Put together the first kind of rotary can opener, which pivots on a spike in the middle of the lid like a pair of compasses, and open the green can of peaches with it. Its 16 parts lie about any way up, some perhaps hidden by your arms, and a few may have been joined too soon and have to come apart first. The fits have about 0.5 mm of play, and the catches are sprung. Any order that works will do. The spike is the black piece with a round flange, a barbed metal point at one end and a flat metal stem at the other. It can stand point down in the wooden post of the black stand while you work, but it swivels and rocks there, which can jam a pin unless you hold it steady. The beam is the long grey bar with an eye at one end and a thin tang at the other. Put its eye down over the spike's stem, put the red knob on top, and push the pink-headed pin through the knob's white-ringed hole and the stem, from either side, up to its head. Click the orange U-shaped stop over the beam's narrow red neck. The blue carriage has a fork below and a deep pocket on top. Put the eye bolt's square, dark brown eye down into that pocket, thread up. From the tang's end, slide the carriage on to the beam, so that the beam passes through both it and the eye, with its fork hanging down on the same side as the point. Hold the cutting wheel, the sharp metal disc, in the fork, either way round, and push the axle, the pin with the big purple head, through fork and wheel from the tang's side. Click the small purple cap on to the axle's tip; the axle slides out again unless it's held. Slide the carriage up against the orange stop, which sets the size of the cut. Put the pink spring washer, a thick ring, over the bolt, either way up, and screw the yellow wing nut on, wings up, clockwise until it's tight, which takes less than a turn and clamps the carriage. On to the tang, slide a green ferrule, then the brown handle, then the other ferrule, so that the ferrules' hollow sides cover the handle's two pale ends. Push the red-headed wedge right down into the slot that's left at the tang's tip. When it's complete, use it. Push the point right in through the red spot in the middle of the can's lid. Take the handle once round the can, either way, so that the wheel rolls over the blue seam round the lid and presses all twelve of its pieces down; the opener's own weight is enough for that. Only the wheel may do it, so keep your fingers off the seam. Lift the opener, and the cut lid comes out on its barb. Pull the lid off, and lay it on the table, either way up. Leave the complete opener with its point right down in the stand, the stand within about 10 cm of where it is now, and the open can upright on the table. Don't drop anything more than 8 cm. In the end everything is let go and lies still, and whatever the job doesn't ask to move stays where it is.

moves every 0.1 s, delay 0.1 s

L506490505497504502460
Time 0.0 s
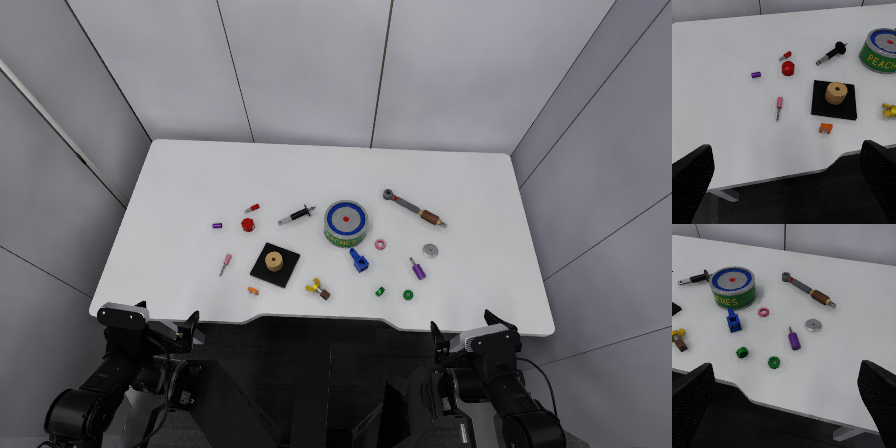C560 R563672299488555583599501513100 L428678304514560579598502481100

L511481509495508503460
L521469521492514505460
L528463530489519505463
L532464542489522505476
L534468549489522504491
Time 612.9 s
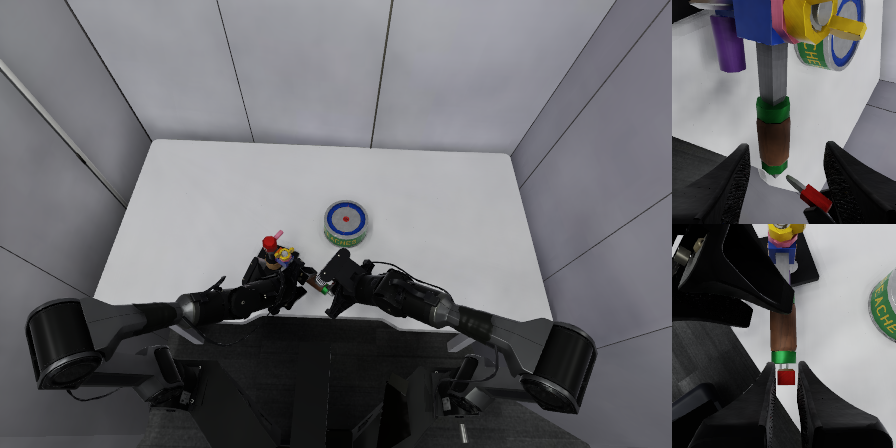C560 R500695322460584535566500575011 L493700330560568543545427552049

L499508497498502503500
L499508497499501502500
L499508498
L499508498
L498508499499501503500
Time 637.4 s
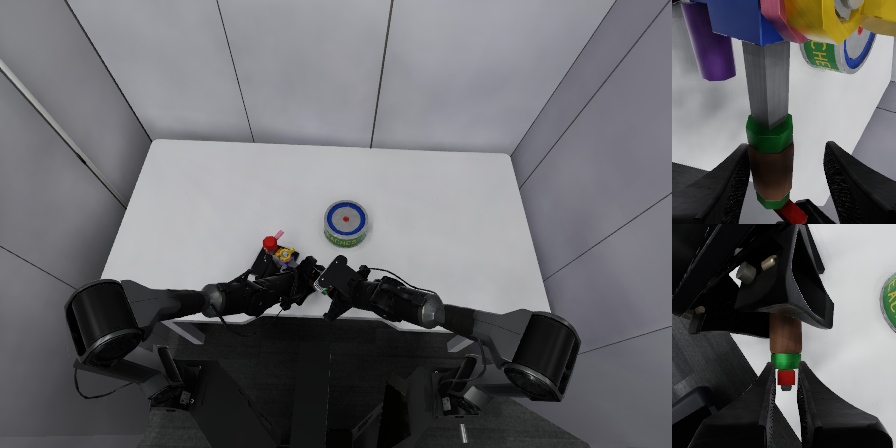C560 R499703322459584536566500575011 L499707334558570542547429552048

R500503499500500500523 L486493486498501502500
R501504499500499499523 L487493485497501502500
R501504499500500500517 L489495487498502502500
R498499501 L489501485498504504500
R500489499 L485497487502510505500
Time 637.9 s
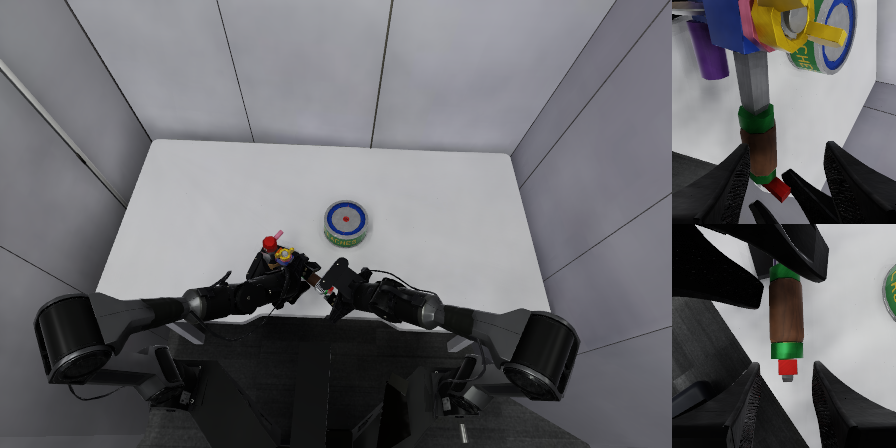C560 R501705321461585535566499575033 L495699333559567545545426550049

R503480497 L482489489507515506500
R505472495502499502506 L476482492514521510500
R505469493502499503506 L472479493518525514500
R488466503503499505500 L466485494520526520500
R470463514504499507500 L462491493520525524500
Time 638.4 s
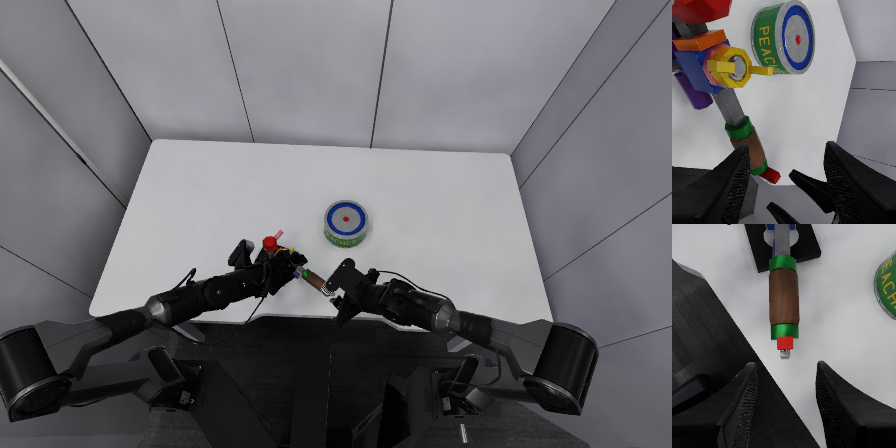C560 R504700319463586534566499575038 L487687333564561547557421524049

R451474529505499509500 L456500495518521529500
R442489537505499508500 L453505496517519531500
R443505540504500507500 L447511497514516535500
R445511541505500508500 L443514497513513537500
R455512535505500508500 L443518495509510535500
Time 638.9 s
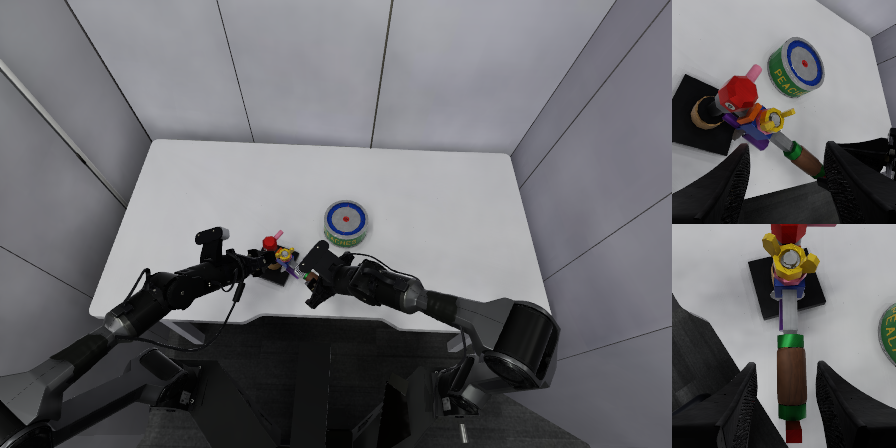C560 R488698329459584536565499576038 L468683334552567553583446486049

R463510529504500507500 L445521495506507533500
R475501520504500506500 L455524492501505527500
R483494514504500506500 L464525490498503522500
R488489510504500506500 L478522491496503514500
R490487509503500506500 L489518491495502508500
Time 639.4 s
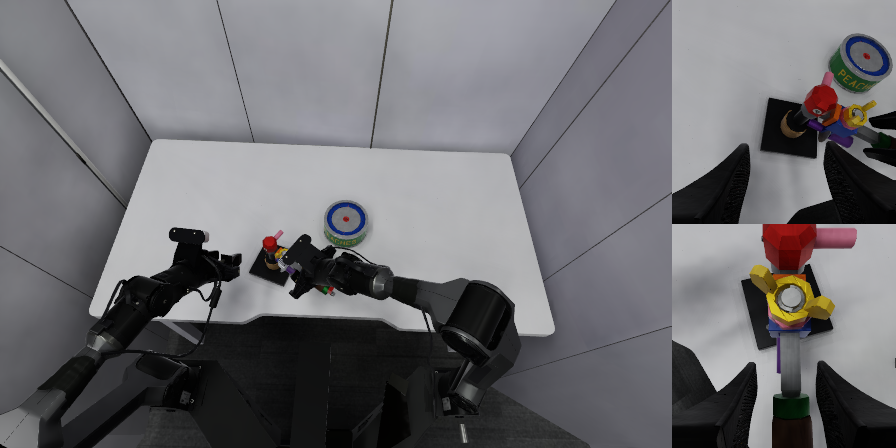C560 R480705336458583537565500576038 L450686336531573561595480476049

R490487508503500505500 L496516491494502504500
R490487508503500505500 L499515491493501503500
R491488508503501505500 L499515491493501502500
R492489507503500505500 L499515491493501502500
R492489507503500505500 L499515492493501502500
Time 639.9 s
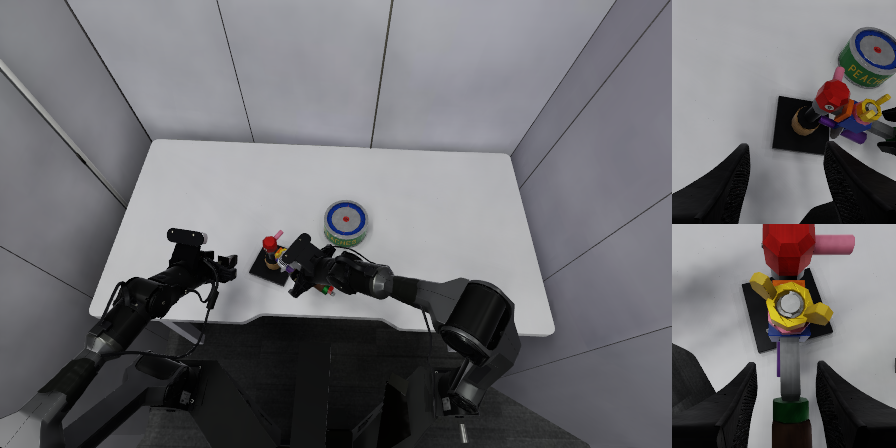C560 R479705336457583537565500576038 L447687336528574562596485474049

R492489507503500505500 L500515491493501502500
R492489507503500505500 L500515491493501502500
R492489507503500505500 L500515491493501502500
R492490507503500504500 L500515492493501502500
R492489507503501504500 L500515492493501502500
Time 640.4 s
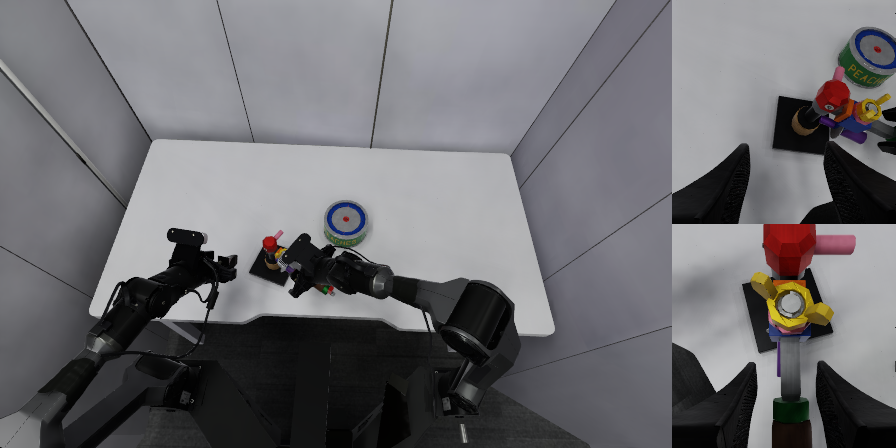C560 R479705336457583537565500576038 L447687336528574562596486474049

R492489507503501505500 L500515491493501502500
R492489507503500505500 L500515491493501502500
R491489507503500505500 L500515491493501501500
R491489507503500505500 L500515491493501501500
R492489507503500505500 L500515492493501502500
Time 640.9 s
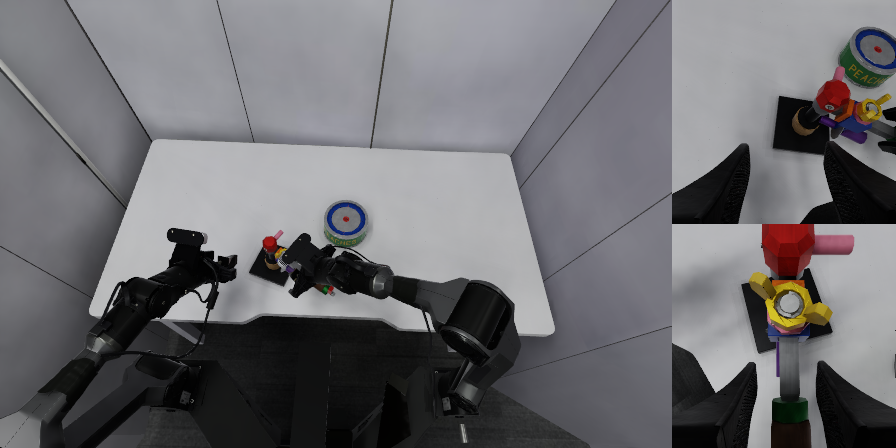C560 R479705336457583537565500576038 L447687336528574562596486474049

R492489507503500505500 L500515491493500502500
R492489507503500505500 L499515492493500502500
R492489507503500505500 L499515492493500502500
R492489507503500505500 L500515492493501502500
R492489507503501505500 L500515491493501501500
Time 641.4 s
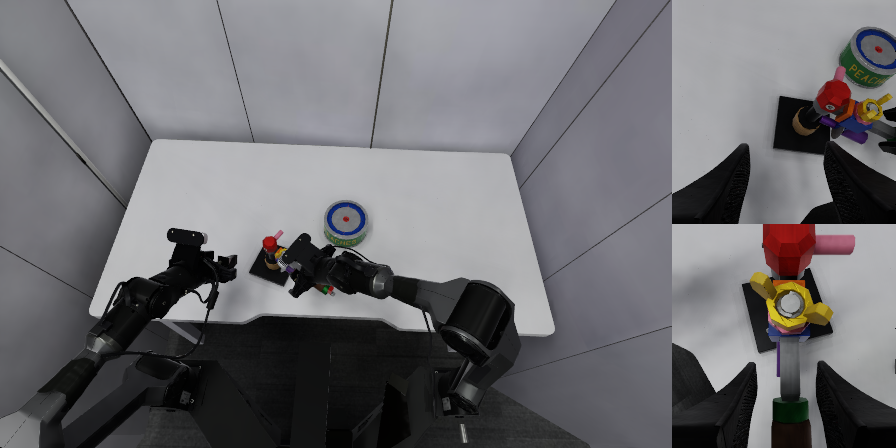C560 R479705336457583537565500576038 L447687336527574562596486475049

R492489507503501504500 L500515491493501501500
R492489507503501505500 L500515491493501502500
R492489507503500504500 L500515492493501502500
R491489506503500504500 L499515492493501502500
R491489506503500505500 L499515492493501502500
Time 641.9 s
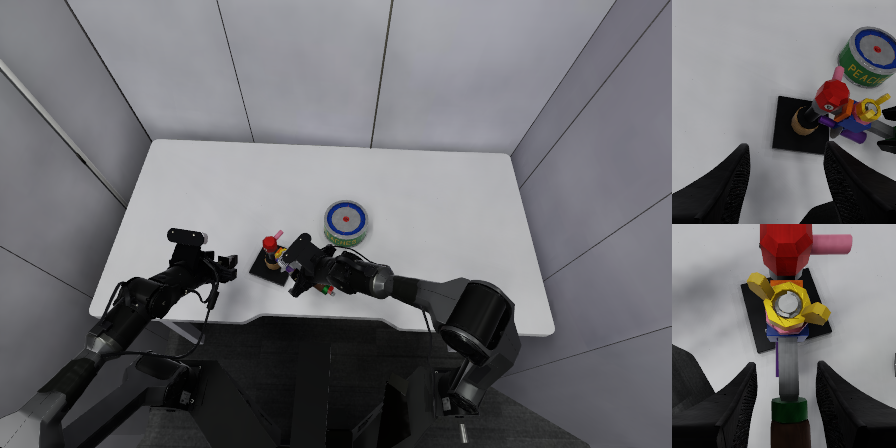C560 R479705336457583537566500575038 L447687336528574562596486474049

R491489506503500505500 L499515492493501502500
R491489506503499504500 L500515492493500501500
R491490506503500505500 L500515491493500501500
R491489506503500505500 L500515492493500501500
R491489506503500505500 L499515492493500502500
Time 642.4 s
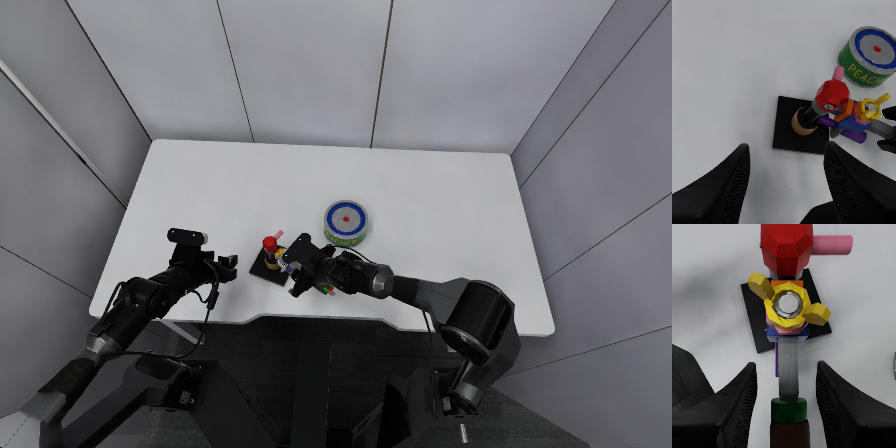C560 R479705336457583537565500576038 L447687336528574562596486474049

R491490506503500505500 L499515492493501502500
R491490506503500505500 L499515492493501502500
R491489506503500505500 L499515492493501502500
R491490506503500505500 L500515491493501501500
R491490506503500505500 L500515491493501501500
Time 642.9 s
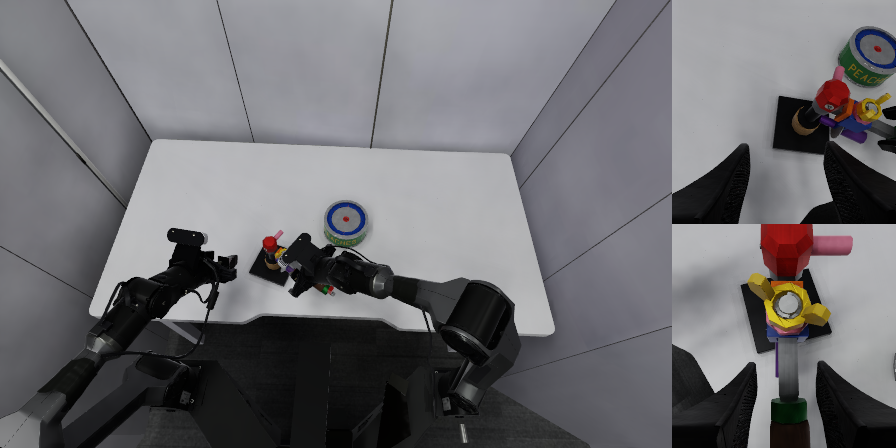C560 R479705336457582537565500576038 L447687336528574562596486474049

R491490506503500505500 L500515491493501501500
R491490506503500505500 L500515492493501502500
R492490506503500505500 L500515492493500502500
R493491505502500504500 L499515491493500502500
R495493504 L499515492493500502500
